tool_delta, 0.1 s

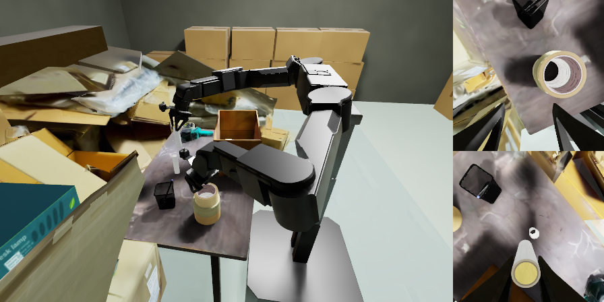R -239 518 951, -30 91 -27, -65 1 76, 28. L -97 552 592, -27 94 20, 60 0 80, 54. Camera 793, 0 56 83, 100 0 0

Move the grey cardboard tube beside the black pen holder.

R518469507502501494490 L500499499500500500501
